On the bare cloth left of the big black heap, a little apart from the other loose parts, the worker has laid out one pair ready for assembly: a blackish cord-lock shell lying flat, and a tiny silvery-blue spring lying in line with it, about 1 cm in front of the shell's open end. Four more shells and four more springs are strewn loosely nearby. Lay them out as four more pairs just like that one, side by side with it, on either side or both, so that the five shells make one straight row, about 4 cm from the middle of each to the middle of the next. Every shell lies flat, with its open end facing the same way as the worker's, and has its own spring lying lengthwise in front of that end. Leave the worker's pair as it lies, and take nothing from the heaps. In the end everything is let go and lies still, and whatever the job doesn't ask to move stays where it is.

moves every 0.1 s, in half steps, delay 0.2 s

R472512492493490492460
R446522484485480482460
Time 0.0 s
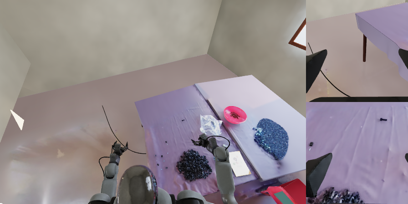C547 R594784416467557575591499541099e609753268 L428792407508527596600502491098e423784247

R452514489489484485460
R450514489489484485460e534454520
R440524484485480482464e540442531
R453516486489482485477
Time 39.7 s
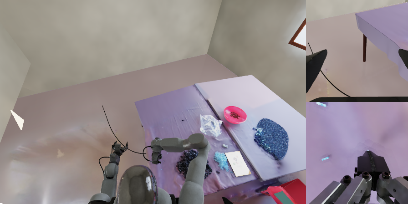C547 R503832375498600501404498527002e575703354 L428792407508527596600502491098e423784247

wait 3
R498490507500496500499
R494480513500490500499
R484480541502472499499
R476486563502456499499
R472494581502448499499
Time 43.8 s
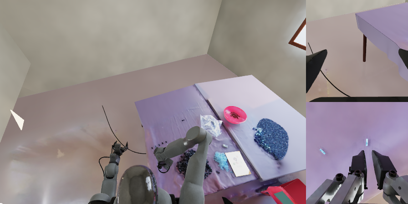C547 R515829355498600499446498416013e570680355 L428792407508527596600502491098e423784247

hold
R501514497
R503528497
R505532496
R503528497e473506509
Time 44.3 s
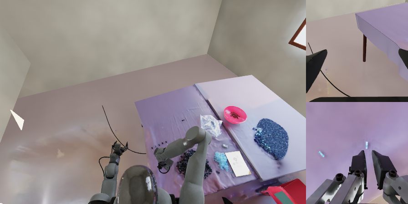C547 R516830355498600499446498416013e569680355 L428792407508527596600502491098e423784247

R502518499e471498508
R504510501
R503506503502500499487
R503506503502500499487
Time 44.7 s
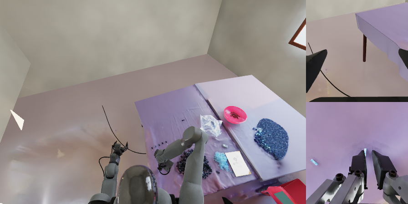C547 R516835354498600498446497416013e565682356 L428792407508527596600502491098e423784247

R504504501500500500494
hold
R503488501e495482497
R503472501e496470495
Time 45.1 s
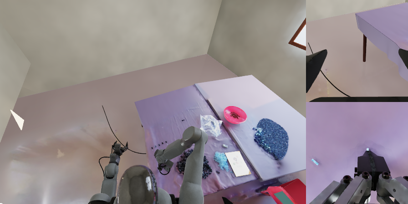C547 R516835354498600499446498416002e565682356 L428792407508527596600502491098e423784247

R501478502
R501492496
R503500495
hold
